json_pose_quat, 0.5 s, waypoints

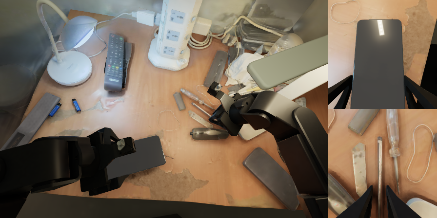R 551 -271 14, 25 24 -94, 71 -70 1, 21. L 454 10 47, 7 -57 -82, -99 -14 1, 77. Camera 399 -29 480, 38 -17 -91, -13 -98 13
{"right": {"position": [0.551, -0.271, 0.014], "rotation": [0.062, -0.908, -0.380, -0.164], "gripper": 0.021}, "left": {"position": [0.454, 0.010, 0.047], "rotation": [0.201, 0.723, -0.623, 0.222], "gripper": 0.077}}

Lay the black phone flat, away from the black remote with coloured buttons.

{"right": {"rotation": [0.063, -0.908, -0.380, -0.164], "gripper": 0.022}, "left": {"position": [0.416, 0.016, 0.045], "rotation": [0.211, 0.671, -0.673, 0.227], "gripper": 0.065}}
